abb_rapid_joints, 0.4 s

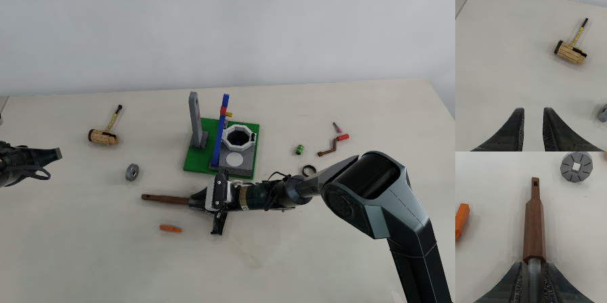R joints 36 136 -63 -55 -47 12, 326 90 15, 19 87 -45, 98 -15 14, 20. L joints 21 72 -48 1 30 0, 325 392 235, 64 20 -74, 27 -96 -3, 17. Camera -2 27 714, 56 -3 -83, -5 -100 0
T_ROB_R: MoveAbsJ [35.8,136.2,-63.2,-54.7,-46.6,12.0], vmax, fine, tool0;
T_ROB_R: g_MoveTo 20.0;
T_ROB_L: MoveAbsJ [21.4,72.3,-48.0,0.6,30.3,-0.4], vmax, fine, tool0;
T_ROB_L: g_MoveTo 17.4;

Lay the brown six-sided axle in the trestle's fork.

T_ROB_R: MoveAbsJ [35.9,136.0,-63.2,-54.9,-45.8,12.6], vmax, fine, tool0;
T_ROB_R: g_MoveTo 0.0;
T_ROB_L: g_MoveTo 17.1;
